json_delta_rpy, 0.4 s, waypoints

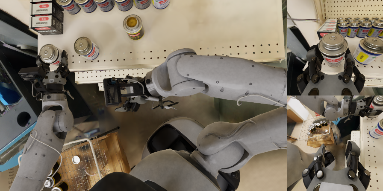R 333 -117 127, 42 76 -50, 82 -55 -15, 67. L 629 -57 65, 77 -64 -4, -64 -77 -1, 67. Camera 204 -217 715, 13 5 -99, -70 -70 -13

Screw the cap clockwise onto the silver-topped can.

{"right": {"position": {"x": -10.4, "y": 1.6, "z": 1.2}, "rotation": {"roll": 1.4, "pitch": -3.8, "yaw": 2.6}, "grip": 0.56}, "left": {"position": {"x": 11.7, "y": -5.1, "z": -12.5}, "rotation": {"roll": -0.4, "pitch": 0.3, "yaw": 0.0}, "grip": 0.22}}
